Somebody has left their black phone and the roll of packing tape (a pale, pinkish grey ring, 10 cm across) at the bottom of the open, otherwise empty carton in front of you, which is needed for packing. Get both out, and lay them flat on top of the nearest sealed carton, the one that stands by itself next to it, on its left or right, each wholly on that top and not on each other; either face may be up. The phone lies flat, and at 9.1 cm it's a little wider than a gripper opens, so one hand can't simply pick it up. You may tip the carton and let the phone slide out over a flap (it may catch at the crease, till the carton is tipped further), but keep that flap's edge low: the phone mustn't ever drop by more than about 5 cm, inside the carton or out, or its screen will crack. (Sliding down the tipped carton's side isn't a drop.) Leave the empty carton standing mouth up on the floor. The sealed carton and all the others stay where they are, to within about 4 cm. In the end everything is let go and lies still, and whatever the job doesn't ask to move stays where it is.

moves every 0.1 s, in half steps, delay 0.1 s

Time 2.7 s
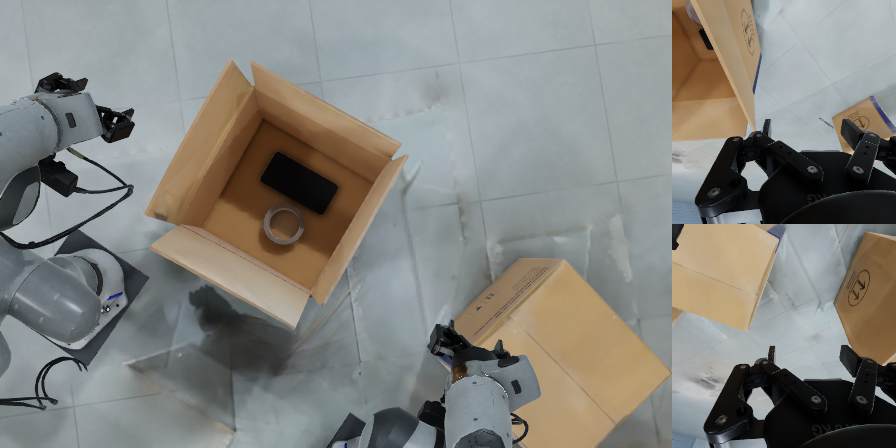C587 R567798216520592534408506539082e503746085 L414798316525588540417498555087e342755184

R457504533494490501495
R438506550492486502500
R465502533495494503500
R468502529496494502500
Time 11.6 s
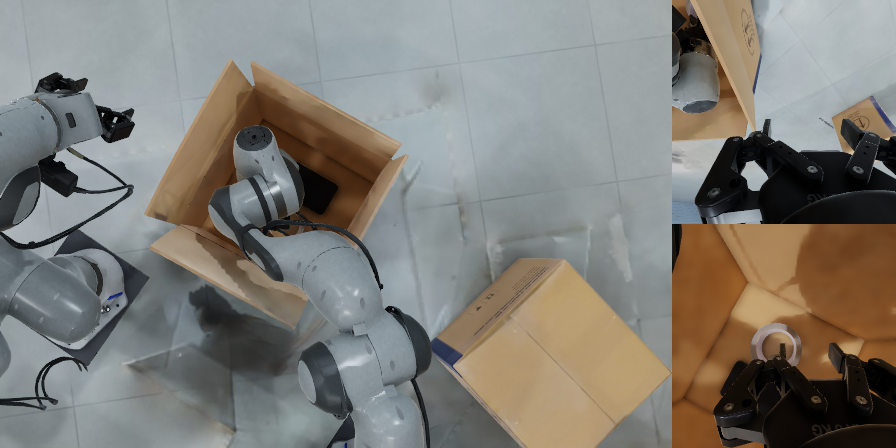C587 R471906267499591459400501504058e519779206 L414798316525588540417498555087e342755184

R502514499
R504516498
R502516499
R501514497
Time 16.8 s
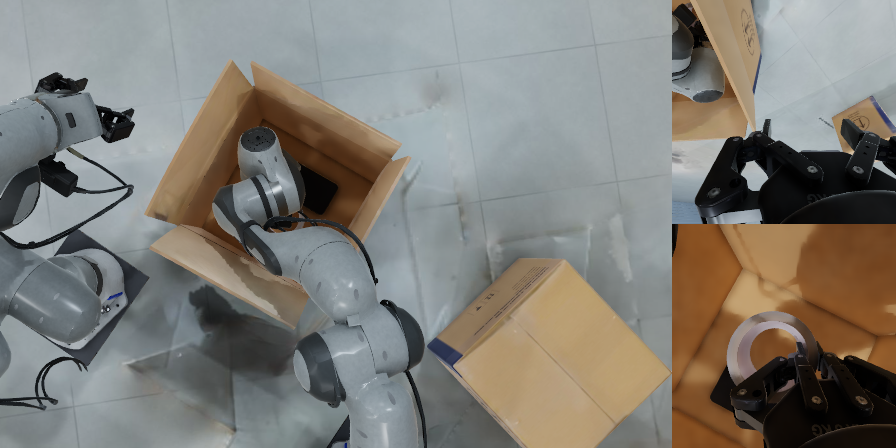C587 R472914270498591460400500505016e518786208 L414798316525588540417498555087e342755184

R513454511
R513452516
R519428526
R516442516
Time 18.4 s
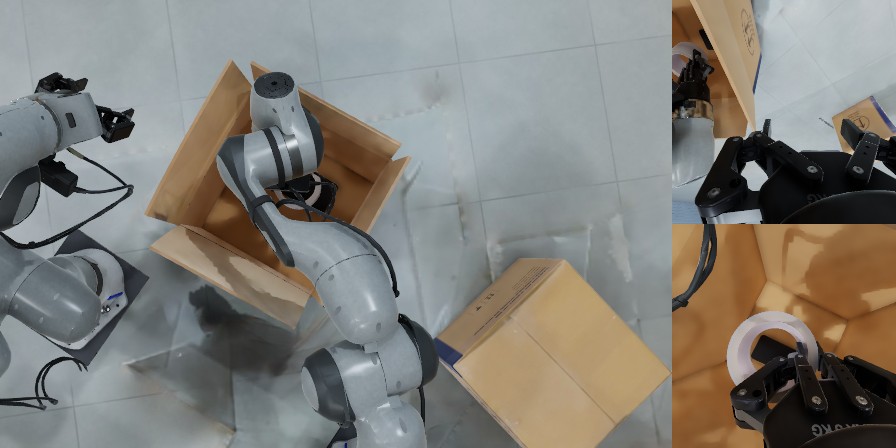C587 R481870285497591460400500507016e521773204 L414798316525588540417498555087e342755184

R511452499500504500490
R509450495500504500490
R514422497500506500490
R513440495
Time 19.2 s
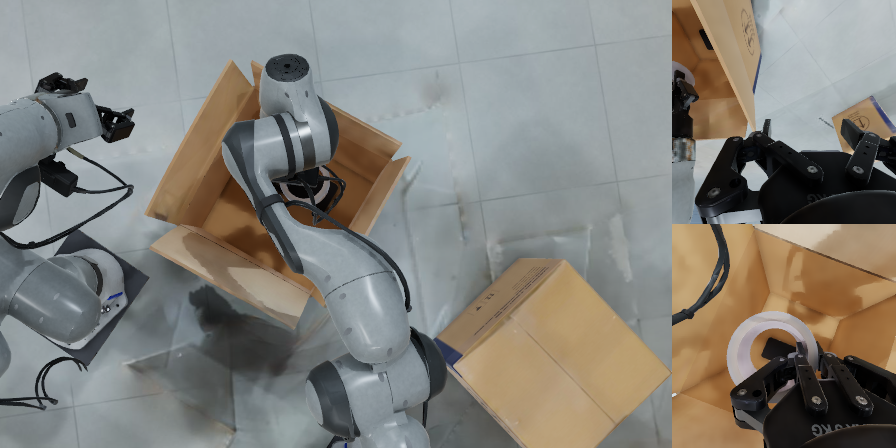C587 R485846285494591460401500514016e523766200 L414798316525588540417498555087e342755184

R510448490498506501490
R511448492498506501490
R514426492498508501490
R511440492
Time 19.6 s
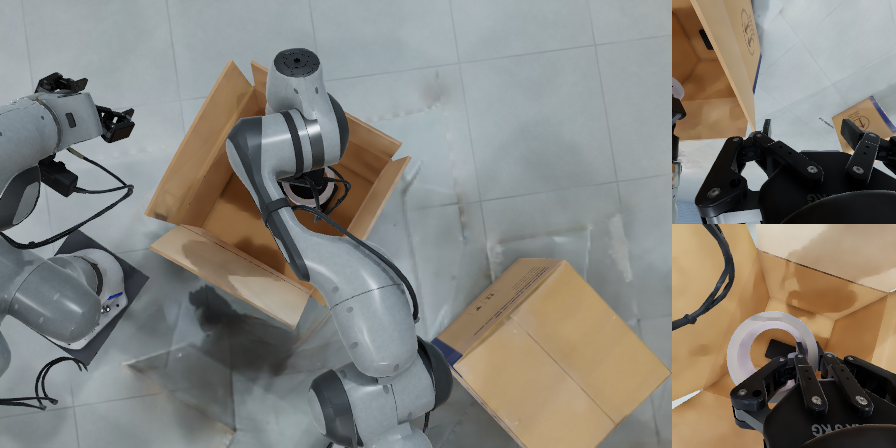C587 R487834284492591460402500518016e524762198 L414798316525588540417498555087e342755184

R507450492499504498490
R511448494500506500490
R514422492500508500490
R511438492
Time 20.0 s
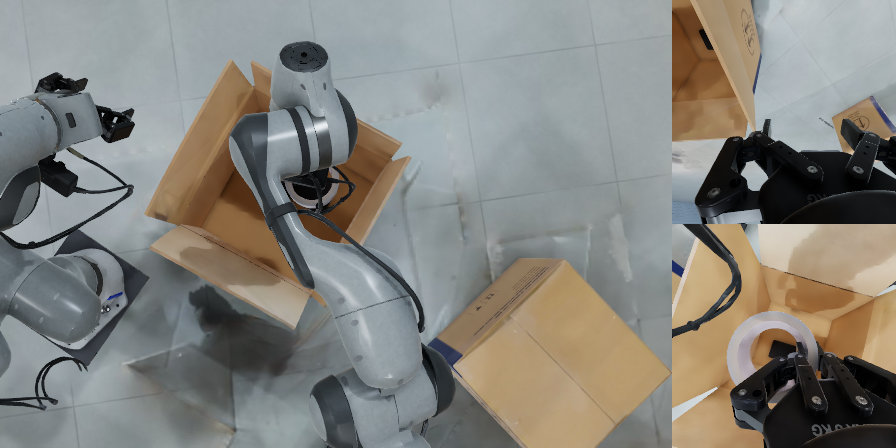C587 R488822283491592461403500523016e524759196 L414798316525588540417498555087e342755184

R513452491497504499490
R515450490497508499490
R521428488500508500490 Le491502505
R531428481501510502490 Le491502505
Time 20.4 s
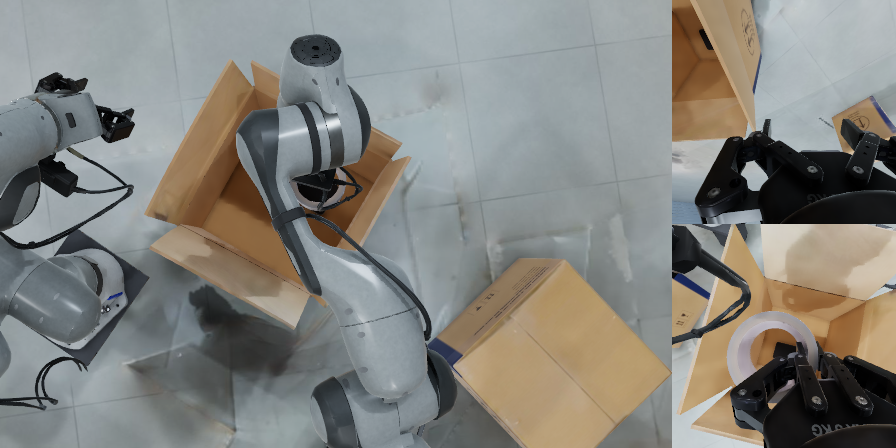C587 R491810282489591461404500527016e525758195 L414798316525588540417498555087e342755184

R538444474498510501490
R538464477498508501490
R545472473500508500490 L512502493499510503500
R551480468500510500490 L529504486498522505500
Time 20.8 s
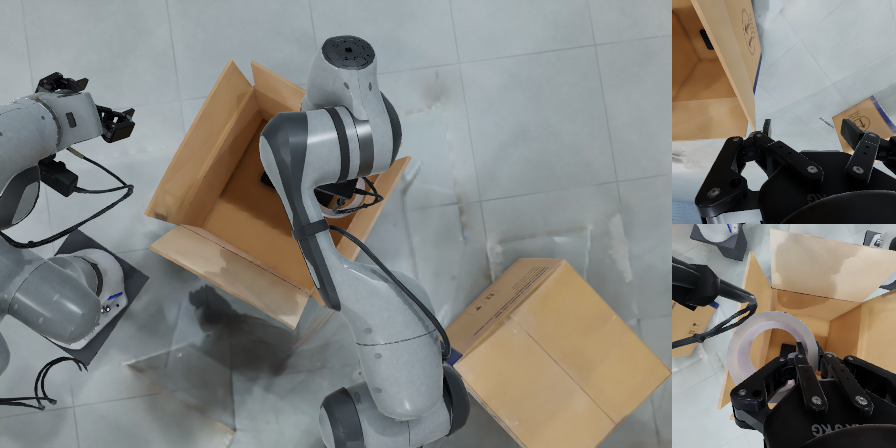C587 R498800278486591462406500534016e528753191 L414798316525588540418498557087e341755185

R555482467500510500490 L535504485496524505500
R557490466498508501490 L531504490495522503500
R555502467500508500490 L527504492497522504500
R562504464501510502490 L530504488497522504500
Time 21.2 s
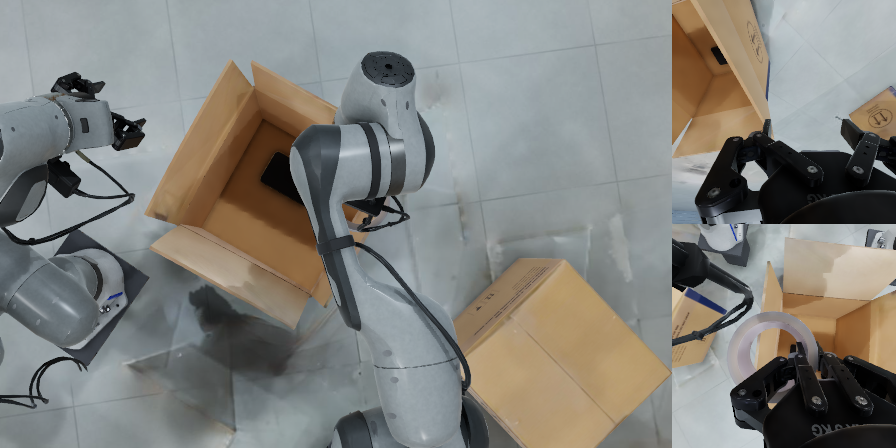C587 R509797272484591462408501540016e532745183 L420799313528590534428496569087e338752190

R546498472501506502490 L523502492496514502500
R541500471500506500490 L521502493496516502500
R545504470500508500490 L525502491497520504500
R569504460500510500490 L532504487496522505500
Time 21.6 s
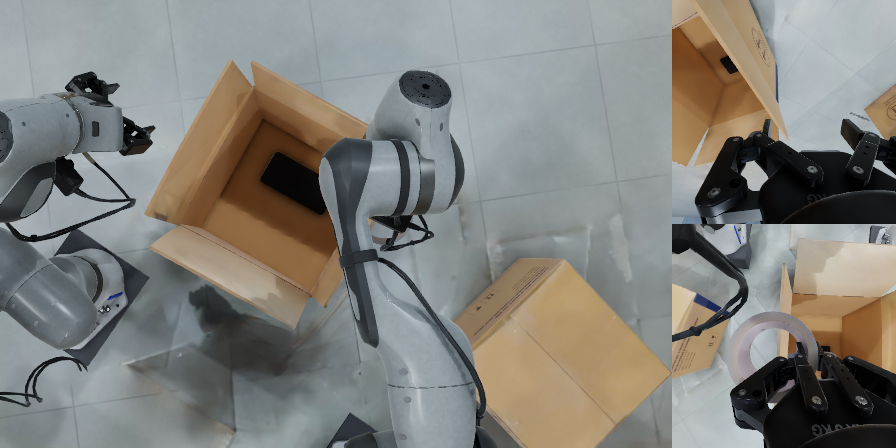C587 R519797267482591463411501545016e535739175 L425799311529591529438495578087e336750194

R552498469501506502490 L523502492497516504500
R540502473500506500490 L521502493496516502500
R545504470500508500490 L524504489497520504500
R569502460500510500490 L532504487496522505500
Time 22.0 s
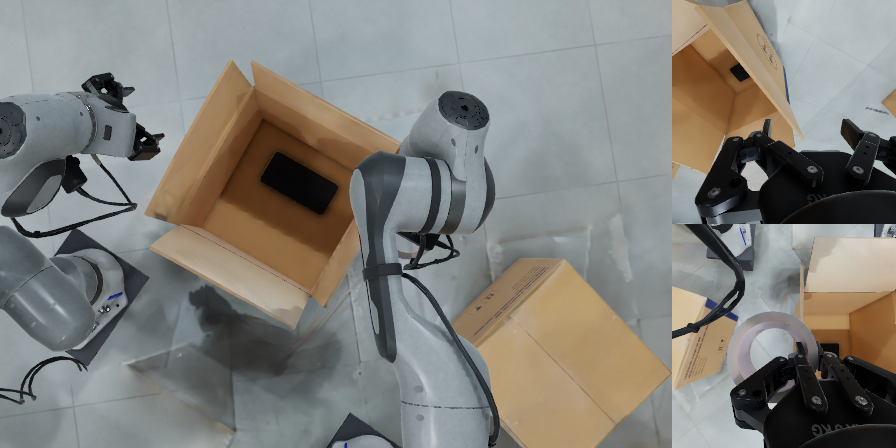C587 R530798262480591464413501550016e536736169 L429800309530592524449495586087e335748199

R550498470501506502490 L524502494497514504500
R538504474501504502490 L521502493496516502500
R546506472500508500490 L524504489496520502500
R571506459500510500490 L532504487497522504500
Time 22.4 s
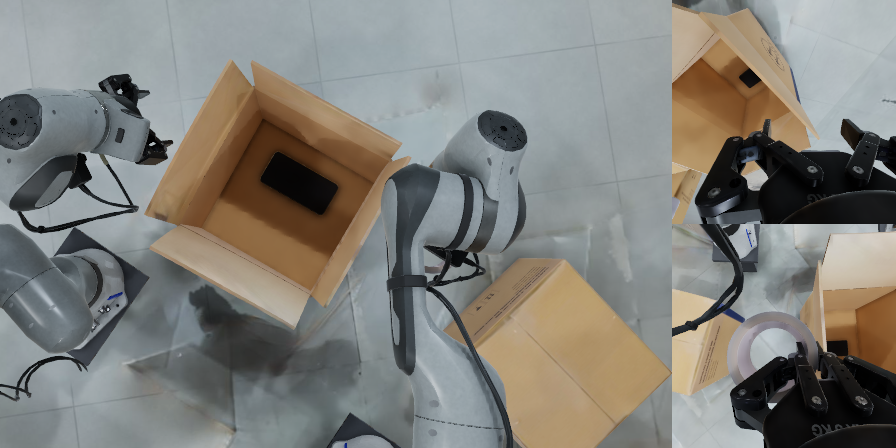C587 R541798256478591466416500555016e538733163 L434801307530594519460495592087e334745204

R549500469 L524502494499516503500
R537506473500504500490 L519502494497516504500
R545510470500506500490 L522504490497520504500
R569512460501510502490 L534504488496522505500
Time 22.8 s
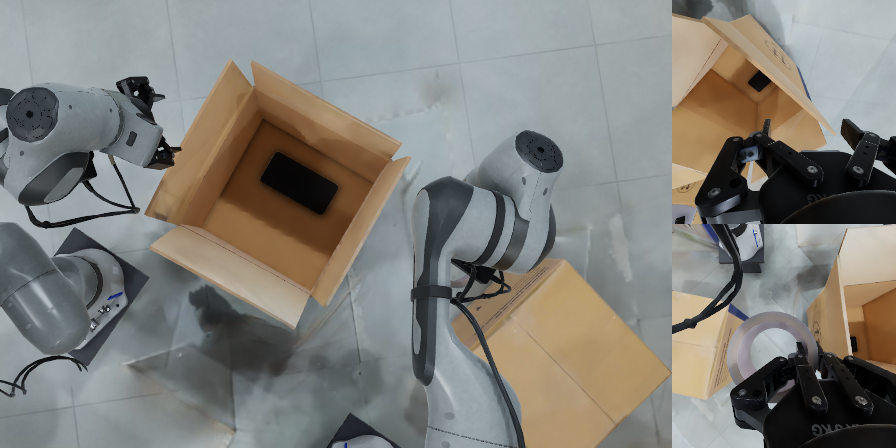C587 R551799250476591466419501559016e539732159 L439801305530594514473495596087e335743210

R550506470501506502490 L526502493497514504500
R537510475500504500490 L521502493499514503500
R543516474500506500490 L522502490499520503500
R566520462502508499490 L531506485497524504500
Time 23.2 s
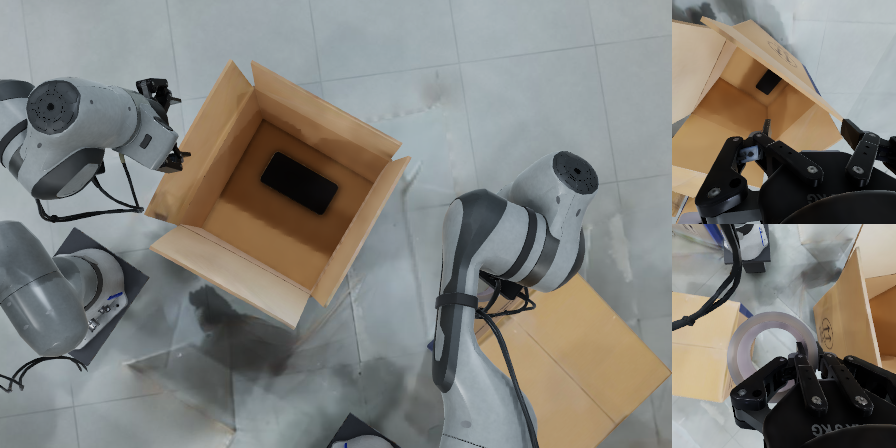C587 R562801245475591468422500562016e540731156 L444802303528595509486495599087e337740215

R547512470 L524504494497516504500
R536512474500502500490 L522502495499514503500
R544518471500504500490 L524502489499518503500
R568526462500508500490 L532504487498522505500
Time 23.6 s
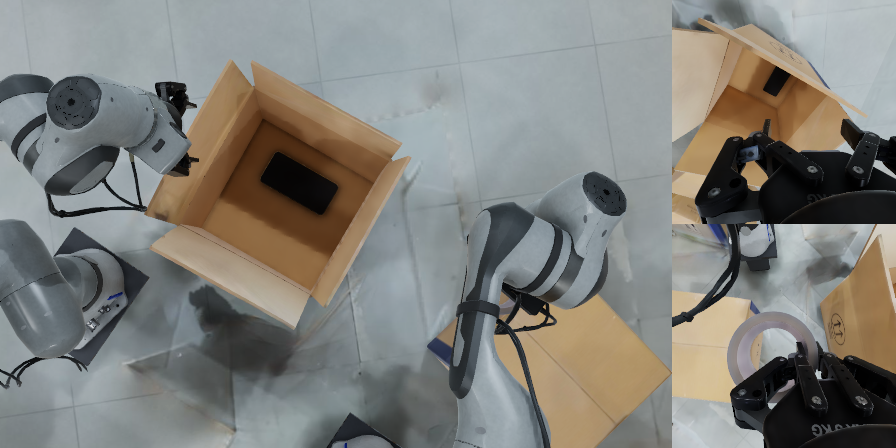C587 R572805240474591469424500565016e541730154 L449803301527596505499495600087e339737220

R546518472 L524504494497516504500
R535516476500502500490 L521502493499514503500
R542522472500504500490 L521502488499520503500
R565530460500506500490 L531504485500522504500
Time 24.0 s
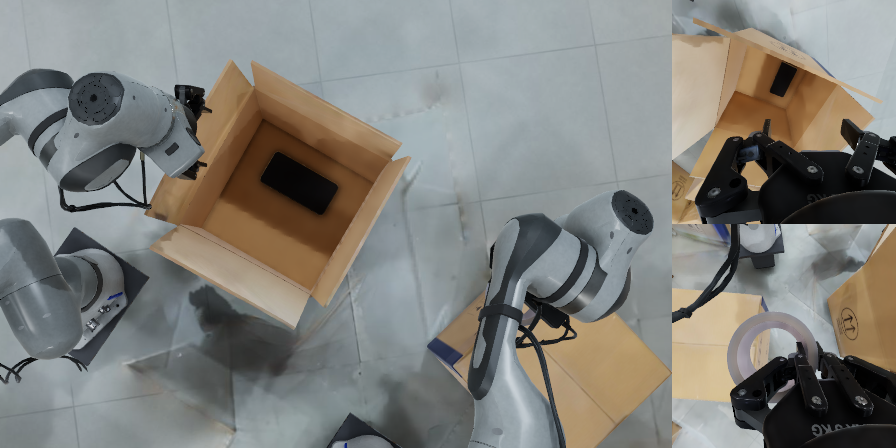C587 R582809235473591470427500568016e543730153 L453804299525597502512495599087e342735224

R546522472 L525504495500514504500
R537518480500502500490 L522504495500514504500
R543522474500504500490 L524504489500520504500
R564530463500506500490 L532504487500522504500
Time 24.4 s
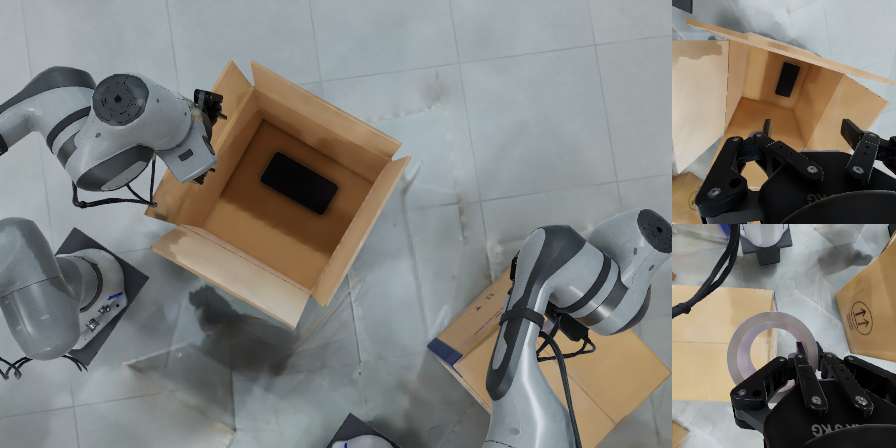C587 R592814230472591471429500570016e545730153 L458804296521598500525495597087e345733228

R544522471 L524504494499514503500
R536518478500504500490 L519502494499516503500
R545520473 L522502490500520504500
R564530463501506502490 L533506486500522504500
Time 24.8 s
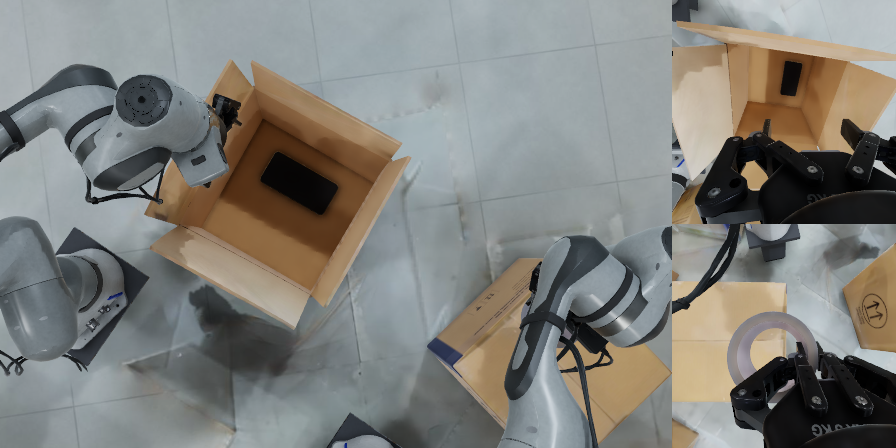C587 R601818224471591472431500573016e548731153 L463805295518598498538495592087e349731231

R545522473 L526506493500514504500
R538516477500504500490 L521504493501514502500
R543518474 L522502490502520504500
R562528464500506500490 L531504485501522506500
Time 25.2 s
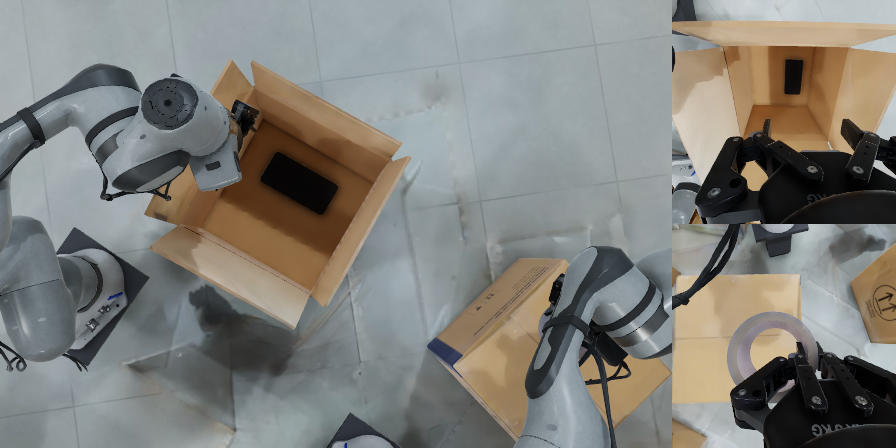C587 R611823219470591473434500575016e551732154 L468806292516599497549495587087e354729234

R546522475 L524504494500514504500
R540516478500504500490 L522502495502516504500
R543518474 L522504490502520504500
R562528464500506500490 L532506487503522505500
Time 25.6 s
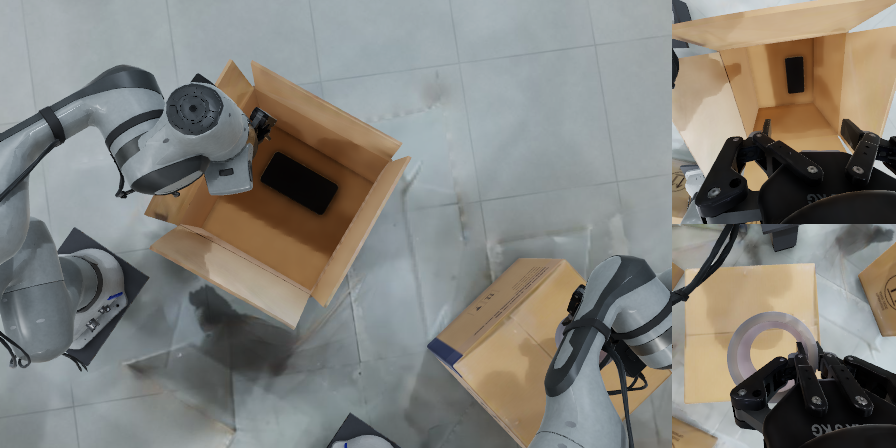C587 R621828214469591474436500577016e555734156 L473807290512599496561496579087e359728237

R545522473 L524506494502514504500
R539516479501504502490 L519502494502514504500
R544518476 L520502491502520504500
R562528464501506502490 L532504487503522505500
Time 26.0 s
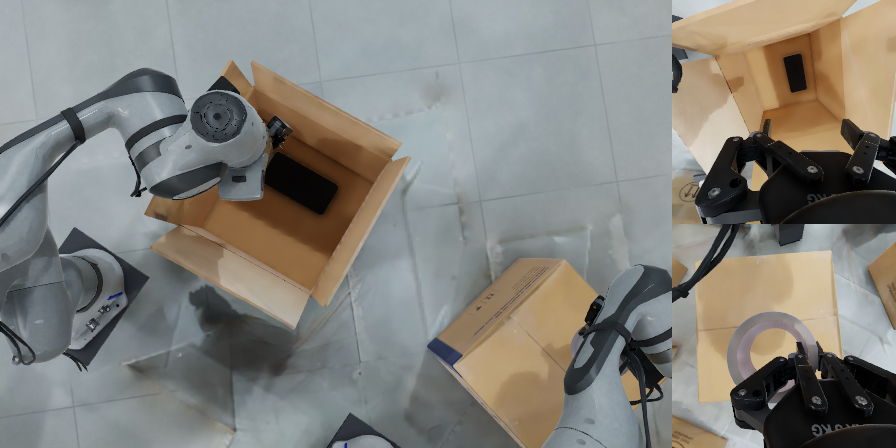C587 R631833209468591475438500579016e560737157 L477807288509600496571496571087e364727238

R545522473 L524506494502514504500
R528522485500504500490 L524504494502518504500
R525526487 L523502492502522504500
R532536480 L530506488503520505500
